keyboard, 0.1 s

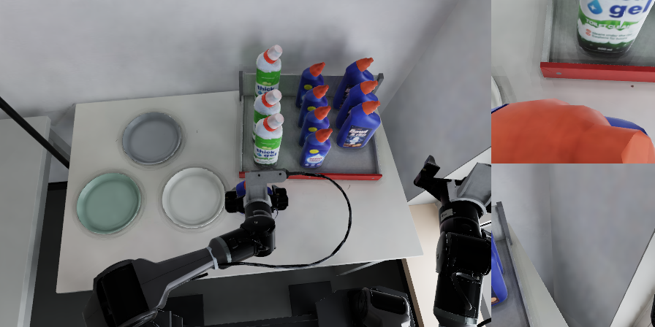R 407 634 249, 34 49 80, 92 0 -39, 93. L 23 826 271, -3 75 66, 100 -1 6, 92. Camera 974, 0 92 39, 100 0 0

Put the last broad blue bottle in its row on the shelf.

R> a13 f6 w1 k1 q2 L> a2 r9 s3 z2
